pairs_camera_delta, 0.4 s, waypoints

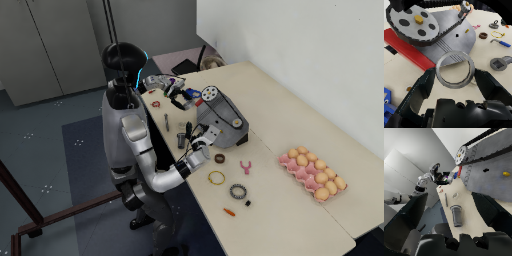R 19 1 1084, -10 -64 76, 73 47 50, 82. L -23 -116 1286, 77 64 -1, -48 58 -66, 72. Camera 863, 0 -74 -67

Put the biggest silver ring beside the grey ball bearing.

R: position x=-15 y=-49 z=+28 rotation rx=+9.8 ry=-21.5 rz=+12.7 | L: position x=+9 y=+5 z=-71 rotation rx=-11.3 ry=+22.5 rz=-15.8 grip=-40
